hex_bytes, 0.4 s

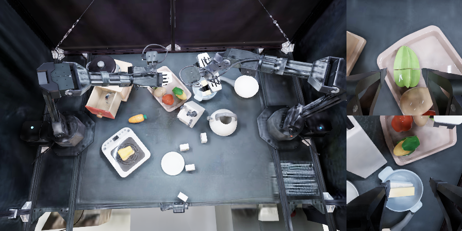R 97 815 441, -39 92 10, -36 -25 90, 59. L -92 920 504, -10 87 49, 99 3 15, 53. Camera 974, 0 94 34, 100 0 0

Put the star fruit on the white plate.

8008008008008008001117FC7FC95D80D7FE80120A
